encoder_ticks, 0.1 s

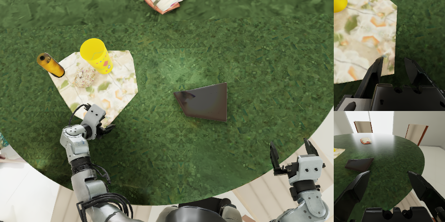R joints -27 -8 -32 -50 -24 72 67, 308 -204 160, 93 27 -26, 27 -96 -2, 82. L joints -40 63 2 48 -6 24 -67, 310 370 20, 54 -28 -80, -45 -90 1, 46. Camera 145 24 866, 27 16 -95, 19 -97 -11
1740,1962,1686,1482,1773,2867,2809,82,1595,2765,2071,2598,1979,2316,1283,46

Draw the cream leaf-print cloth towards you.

1740,1962,1686,1482,1773,2867,2809,82,1588,2753,2067,2622,1985,2297,1286,45
